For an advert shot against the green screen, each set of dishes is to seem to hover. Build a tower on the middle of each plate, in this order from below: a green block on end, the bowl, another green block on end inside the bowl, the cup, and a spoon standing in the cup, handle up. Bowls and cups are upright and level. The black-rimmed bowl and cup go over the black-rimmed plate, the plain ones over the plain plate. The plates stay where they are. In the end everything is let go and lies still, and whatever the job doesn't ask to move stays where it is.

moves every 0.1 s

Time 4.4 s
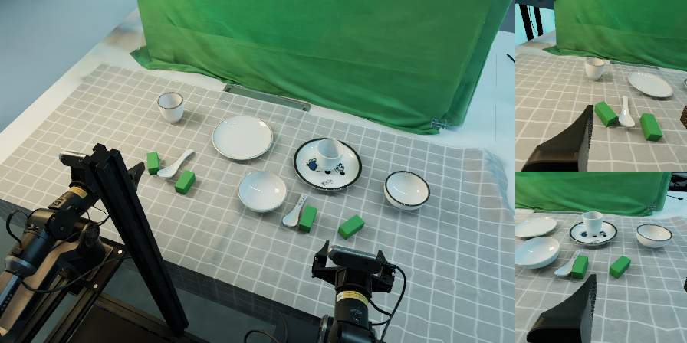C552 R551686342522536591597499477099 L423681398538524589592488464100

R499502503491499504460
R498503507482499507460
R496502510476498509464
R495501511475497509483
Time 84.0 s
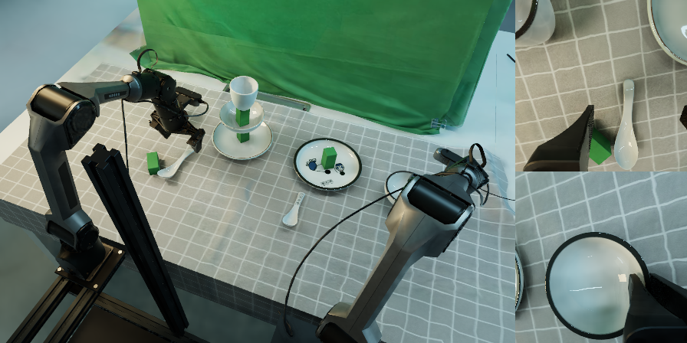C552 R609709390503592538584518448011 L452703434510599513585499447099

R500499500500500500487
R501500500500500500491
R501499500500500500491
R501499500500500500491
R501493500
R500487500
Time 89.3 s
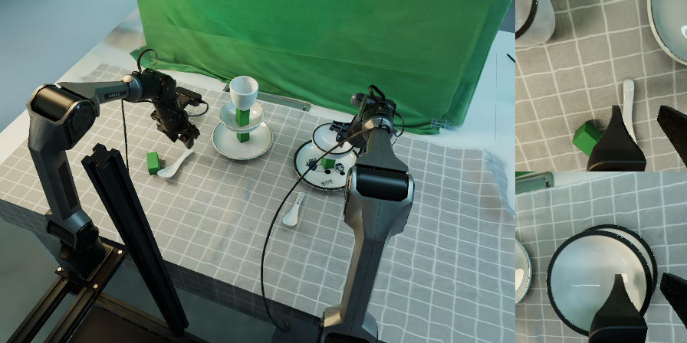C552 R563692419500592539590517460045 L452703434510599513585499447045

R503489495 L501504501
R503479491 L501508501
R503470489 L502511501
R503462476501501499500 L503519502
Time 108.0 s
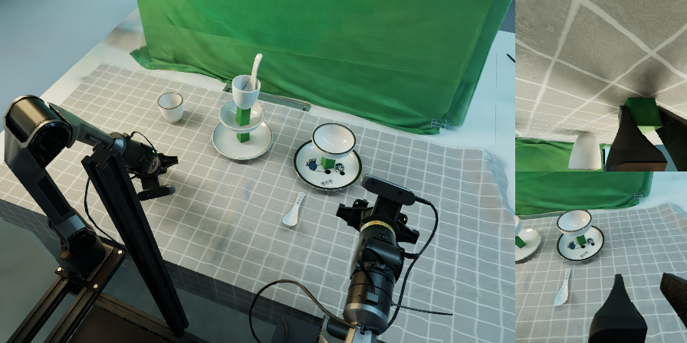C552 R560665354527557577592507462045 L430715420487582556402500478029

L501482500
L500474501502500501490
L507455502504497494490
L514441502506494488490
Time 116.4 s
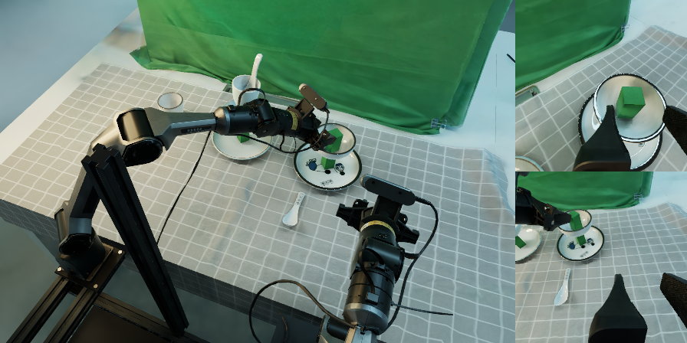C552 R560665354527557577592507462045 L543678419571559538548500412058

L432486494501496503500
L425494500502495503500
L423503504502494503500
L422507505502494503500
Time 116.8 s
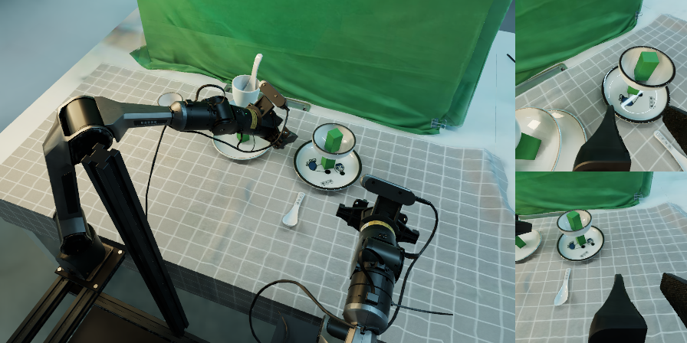C552 R560665354527557577592507462045 L518676419566562543552504415058

L423509509502493501500
L424509512502492500500
L426510517502490499500
L427511520502488499500
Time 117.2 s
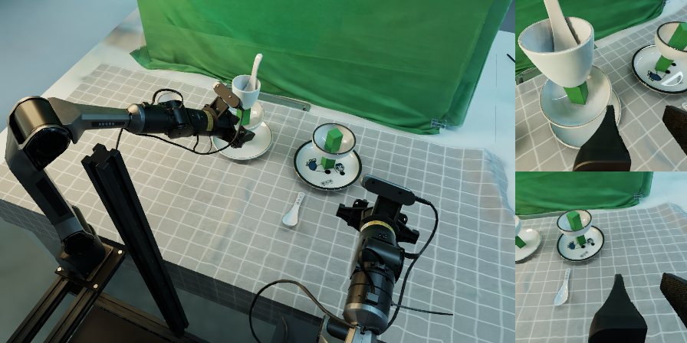C552 R560665354527557577592507462045 L492679424560562551561506421058

L427511523501486499500
L427512524501485498500
L428512526501484498500
L430512529500484498500
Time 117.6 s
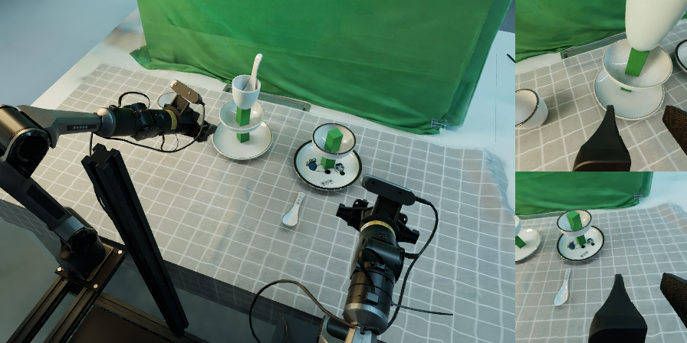C552 R560665354527557577592507462045 L467683434549561562575506434058

L434511536500484497500
L438511541500484497500
L446511546499486496500
L452514550498487496500
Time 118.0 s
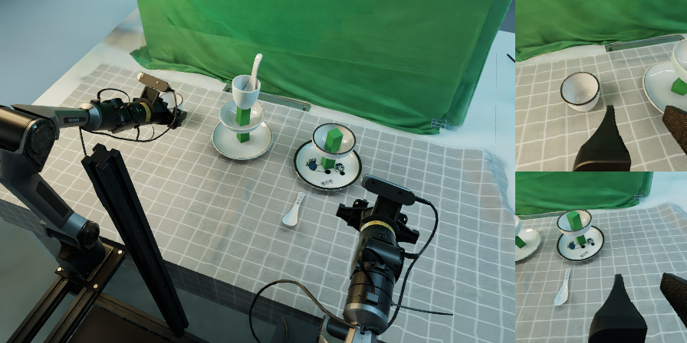C552 R560665354527557577592507462045 L446685450538559572586505450058

L464511546499490496500
L472509539500493496500
L480507529500496497500
L485506523500497497500
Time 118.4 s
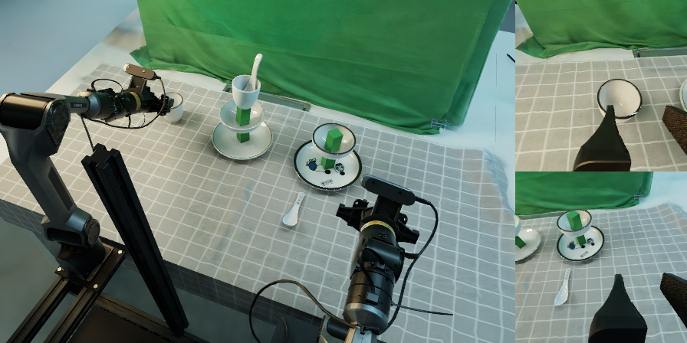C552 R560665354527557577592507462045 L436687463533557575591502458058

L492505513
L498505506
L501504501
L501504500
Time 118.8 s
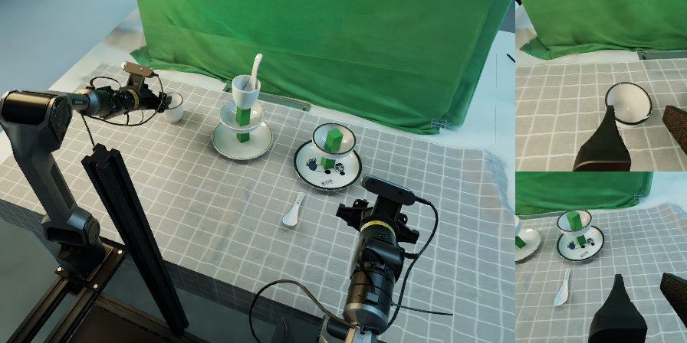C552 R560665354527557577592507462045 L434688465533557576591502459058

L501504500
L501504500
L500503500
L500502500
hold
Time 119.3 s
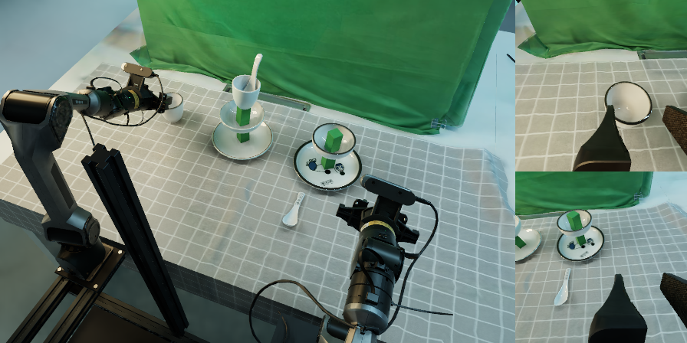C552 R560665354527557577592507462045 L435688465533557575591500459058

hold
hold
hold
L501502500500501500540
L501503501500501500540
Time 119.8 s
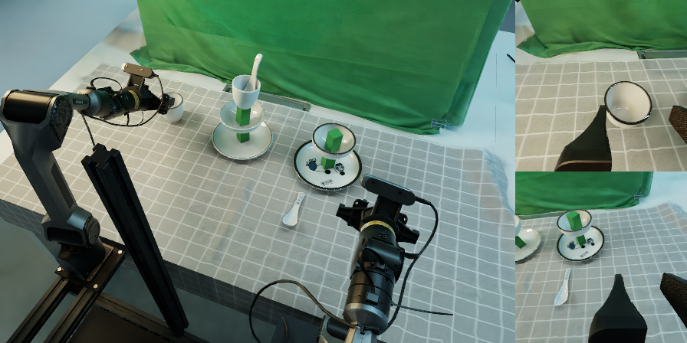C552 R560665354527557577592507462045 L435689465534557575591500459083

L502505503500501500526
L502506504500500501507
L504509507
L505512510
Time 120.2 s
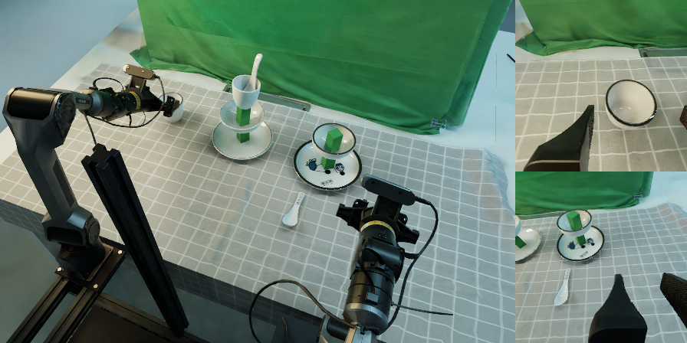C552 R560665354527557577592507462045 L435692467533558575591500459099

L508521515
L511527519
L510525517501501500500
L509519514
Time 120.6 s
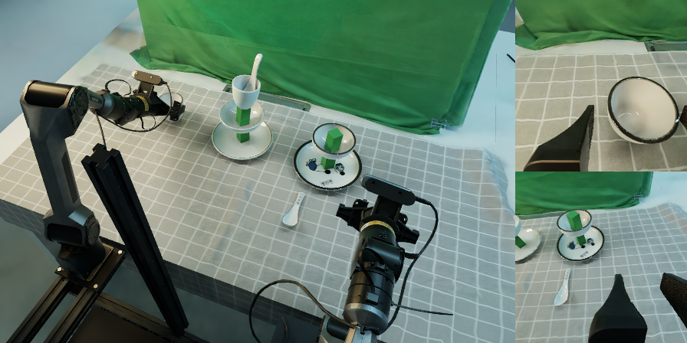C552 R560665354527557577592507462045 L437700472533558574591500459099

L507512510
L506507507
L505504505
L504502504
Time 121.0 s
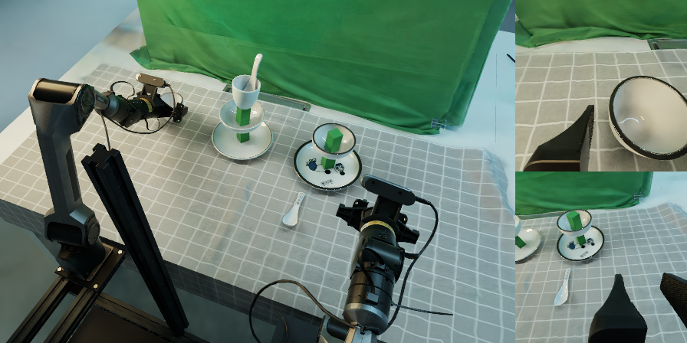C552 R560665354527557577592507462045 L438704474533558574591500459099

L503500502
L503499501
L503499501
L503499500
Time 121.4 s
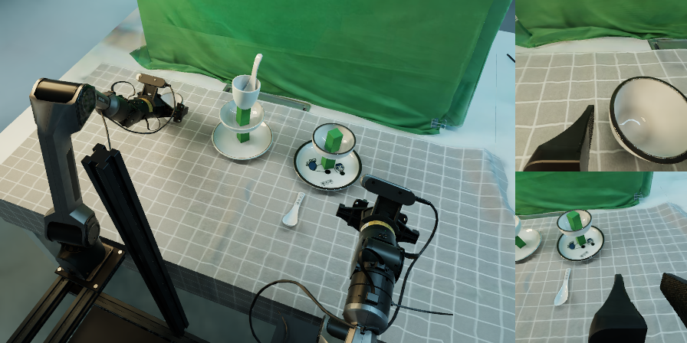C552 R560665354527557577592507462045 L438705475533558574591500459099

L503499500
L502499500
hold
hold
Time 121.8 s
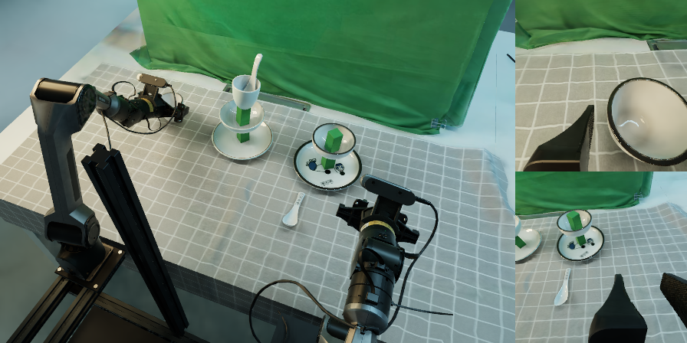C552 R560665354527557577592507462045 L439704475534558574591500459099

hold
L500499500500500500460
L500499500500500500460
L500500500500500500460
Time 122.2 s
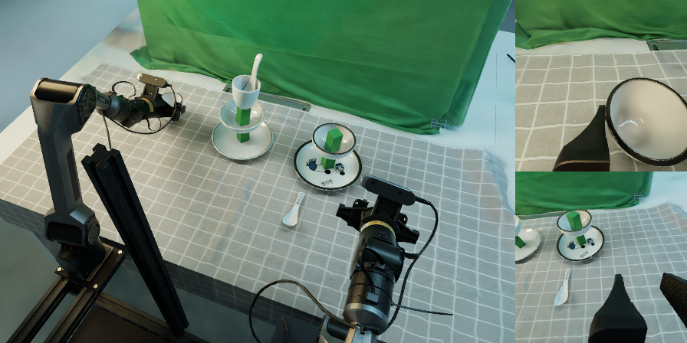C552 R560665354527557577592507462045 L439704475534558575591500458074

L500500500500500500460
L500500500500500500460
L500500500500500500460
L499496500
L499492500500500499490
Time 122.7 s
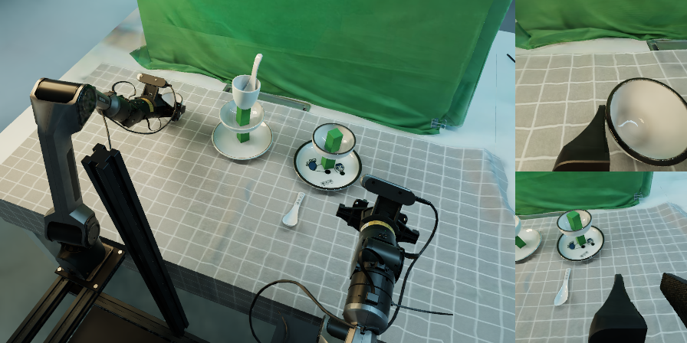C552 R560665354527557577592507462045 L439704475534558574591500459074

L499485500
L499478500499501499490
L501464492500501501490
L503454484500500502490
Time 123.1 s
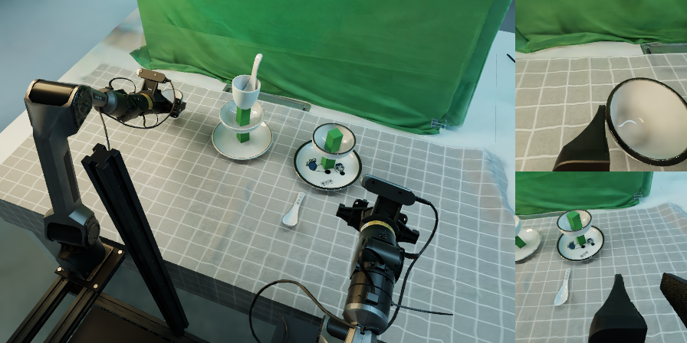C552 R560665354527557577592507462045 L440698473535559573590499457074

L507456463500500505490
L513464444499501507490
L516476430499503508490
L515483427499504508490
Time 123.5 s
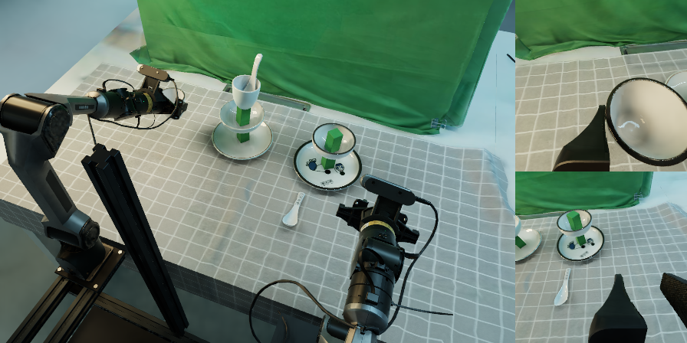C552 R560665354527557577592507462045 L446686455534561572588505453074

L521483430501507507490
L527481433502510507490
L539477444503512505490
L548475453503514504490
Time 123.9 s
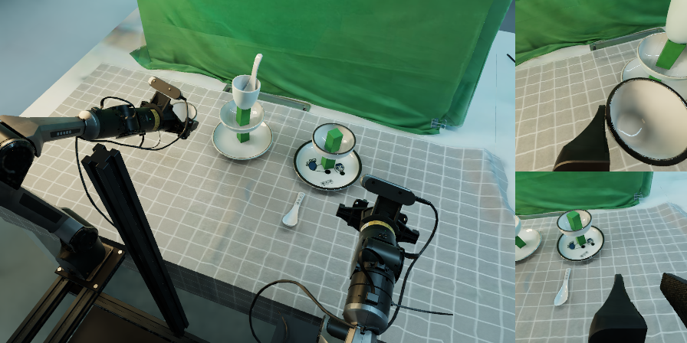C552 R560665354527557577592507462045 L455680435539561569582512444074

L556474464502513503490
L561470473502513502490
L564469479501511502490
L565473481500510503490
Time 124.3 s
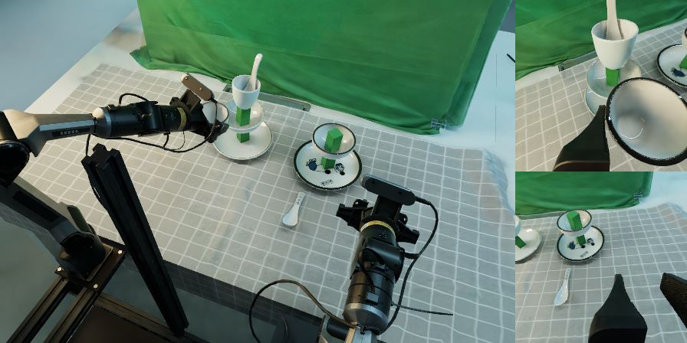C552 R560665354527557577592507462045 L480669423550560562570514430074

L567477485499507503490
L568479488499505502490
L569481495498502501490
L569483500
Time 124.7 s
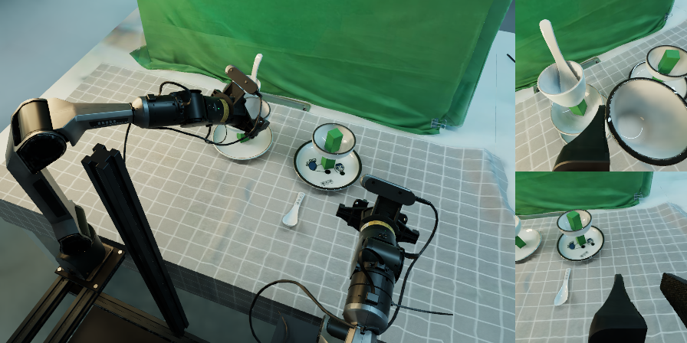C552 R560665354527557577592507462045 L502663419554561558565514425074

L569485506498499500490
L568487508498498499490
L564487509498498497490
L560488509498498496490
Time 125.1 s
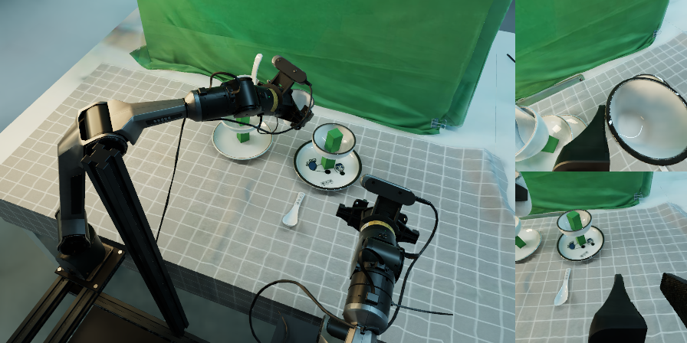C552 R560665354527557577592507462045 L530658421555561557566509426074

L554489508499499494490
L550490507499499492490
L543494506499499491490
L538497506500499491490
